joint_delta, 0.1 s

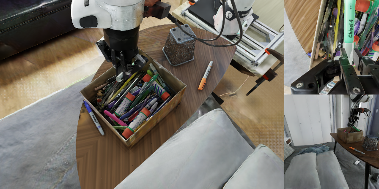R joints -8 19 12 -86 -2 114 -11, 703 29 155, 13 3 -99, -26 97 0, 18. Camera 848 274 581, -30 -34 -89, -74 67 -1

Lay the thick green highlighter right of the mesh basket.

R501499500505499494501482
